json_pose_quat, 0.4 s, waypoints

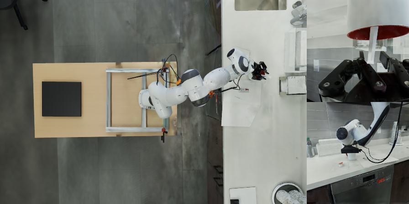R 740 182 147, 84 -40 -38, 43 90 -1, 39. Camera -43 43 2008, 0 -3 -100, 100 2 0
{"arm": {"position": [0.740, 0.182, 0.147], "rotation": [0.544, 0.181, 0.810, -0.125], "gripper": 0.039}}

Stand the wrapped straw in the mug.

{"arm": {"position": [0.735, 0.182, 0.151], "rotation": [0.544, 0.182, 0.810, -0.123], "gripper": 0.040}}
